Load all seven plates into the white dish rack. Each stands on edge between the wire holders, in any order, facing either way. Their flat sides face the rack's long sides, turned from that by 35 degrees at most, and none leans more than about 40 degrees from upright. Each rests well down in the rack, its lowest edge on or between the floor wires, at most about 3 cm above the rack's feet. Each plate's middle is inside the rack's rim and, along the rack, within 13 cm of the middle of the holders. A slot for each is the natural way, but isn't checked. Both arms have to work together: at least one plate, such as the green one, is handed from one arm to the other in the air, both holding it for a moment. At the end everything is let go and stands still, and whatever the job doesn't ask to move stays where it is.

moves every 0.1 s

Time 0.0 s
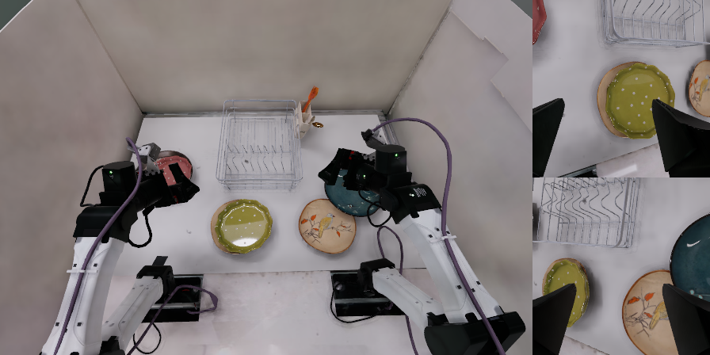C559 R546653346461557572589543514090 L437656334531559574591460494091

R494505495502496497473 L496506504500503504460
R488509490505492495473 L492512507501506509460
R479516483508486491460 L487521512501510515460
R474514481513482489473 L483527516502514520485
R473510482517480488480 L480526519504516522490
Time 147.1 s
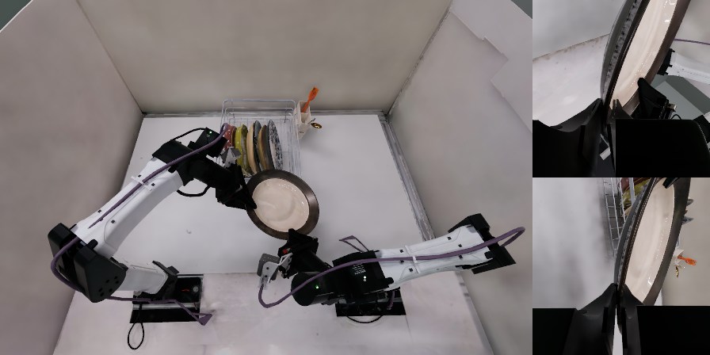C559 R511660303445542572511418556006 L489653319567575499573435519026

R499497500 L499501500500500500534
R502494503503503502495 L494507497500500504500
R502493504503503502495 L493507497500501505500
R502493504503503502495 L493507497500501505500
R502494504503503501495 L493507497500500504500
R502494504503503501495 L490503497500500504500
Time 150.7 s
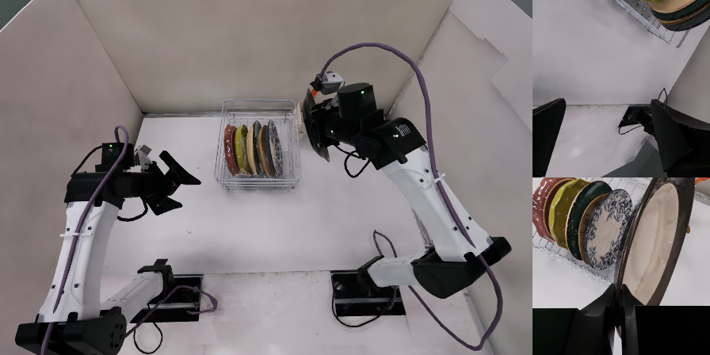C559 R526624362462555574589500545005 L443652329539577550566439544088

R468477524491495529495
R467479527490496532495
R469481527491496532495
R470483518493494529495
R468480512496493528495
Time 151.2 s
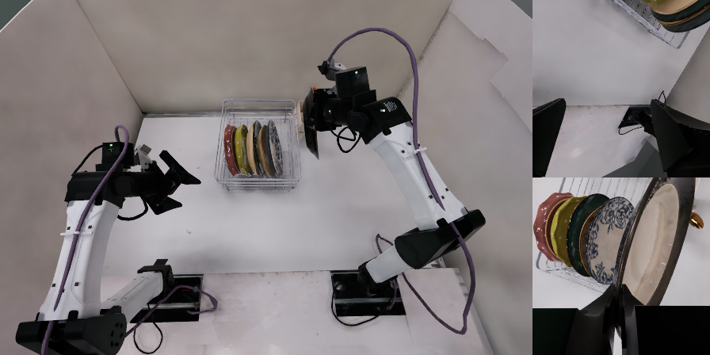C559 R526628374462561570593523530005 L443652330539578550566439544088

R468475509499492527495
R468472507501491526495
R469470508502490524496
R470470508503490523495
R470469506505489521495
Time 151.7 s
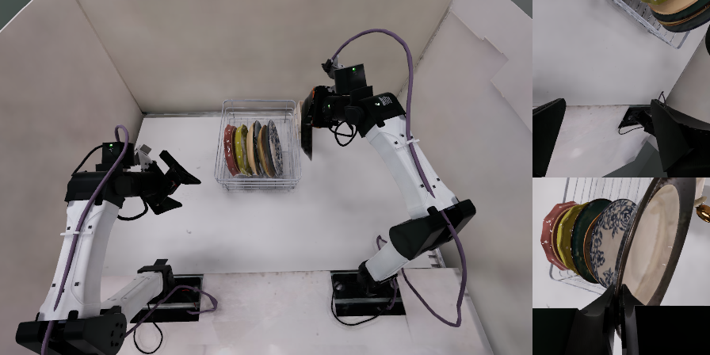C559 R525631379461562568592534522005 L443652330539578550566439544088

R471471504505489521495
R471471503504489521496
R471472504504489521496
R471473503504488520496
R471471501506487518496
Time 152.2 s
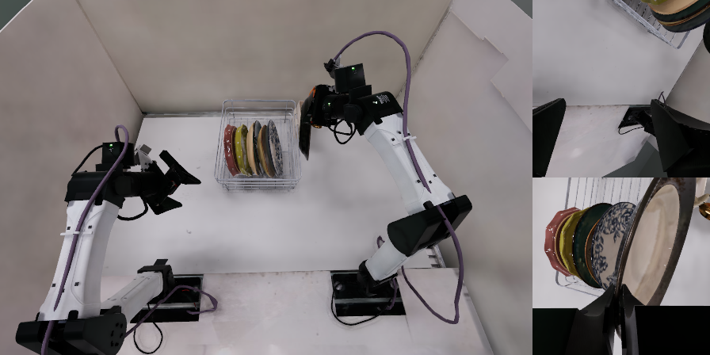C559 R525632381460562568590539517005 L443652330539578550566439544088

R471468498507486517496
R471466497508486517496
R471466496508486517496
R471466496508486517496
R472467496508486516496
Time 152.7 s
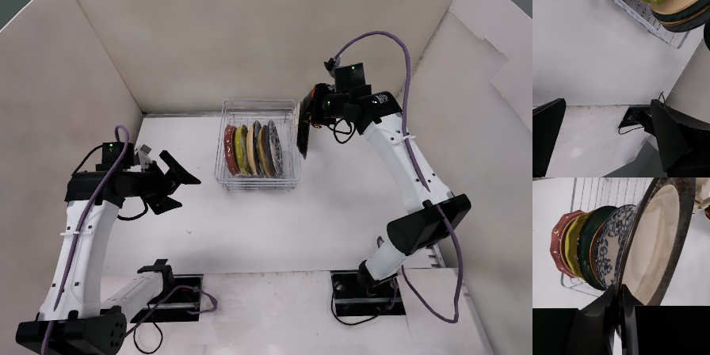C559 R523631382458560568589543518005 L443652330539578550566439544088

R475471495507487514496
R479475493506488511496
R482480492504489509496
R486484491502490507496
R489488490501492505496
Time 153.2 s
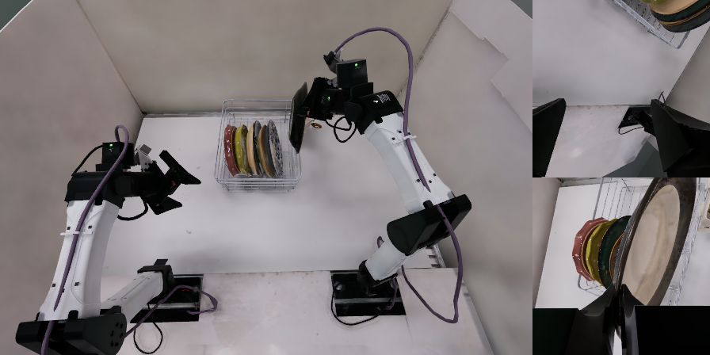C559 R519625383449552568583549526005 L443652330539578550566439544088

R492493491500493504496
R495498493499495502496
R497500494499497501496
R499501496
R501501497
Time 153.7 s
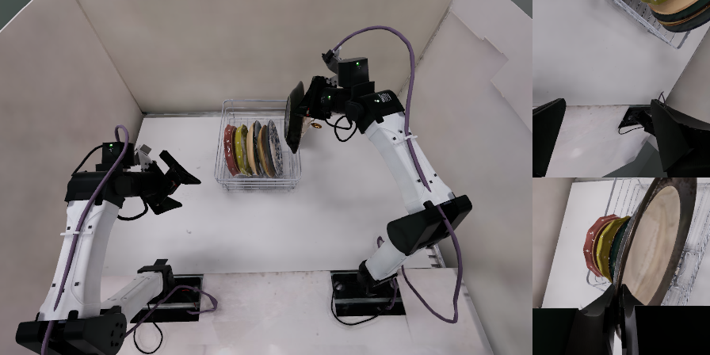C559 R517624381443550565580552530005 L443652330539578550566439544088

R502501498
R502501498
R502502498
R501502498
R501504499
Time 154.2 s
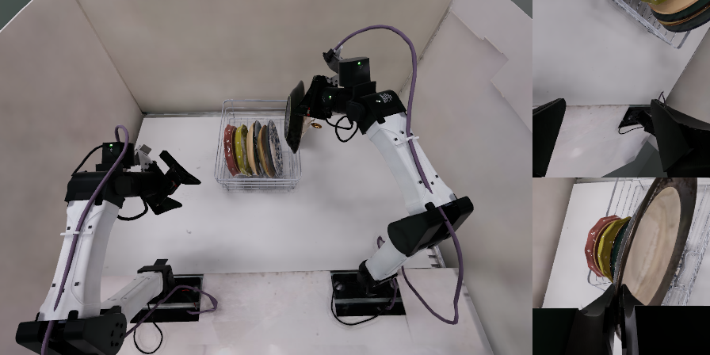C559 R517623381443549566580552530005 L443652329539578550566439544088

R501505500
R501506500
R501506500
R496505502501499502496
R492504504504498505496
R490511503504497507496
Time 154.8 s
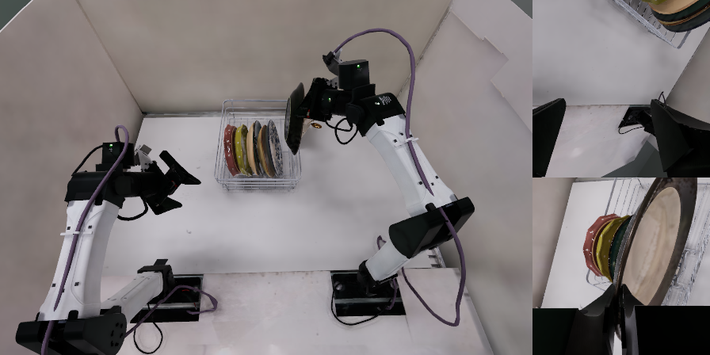C559 R517624380443550566580552530005 L443652329539578550566439544088

R487512502504496508496
R488512501504496508496
R489511501504497507496
R491508502505498506496
R492507503505498505496
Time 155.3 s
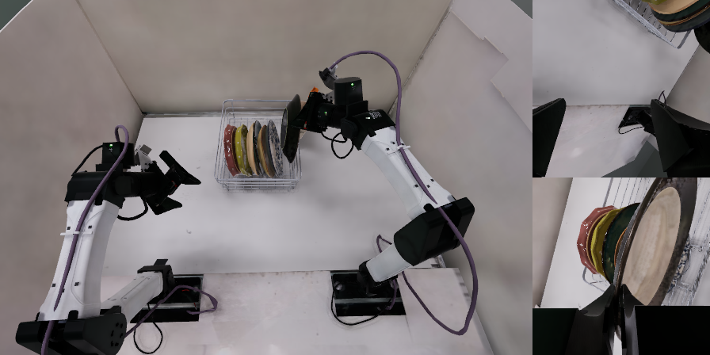C559 R516635380440548564578555531005 L443652329539578550566439544088

R493506504505498505496
R494507504504498504496
R494509503504498504496
R495510502503498504496
R495510501503498504496
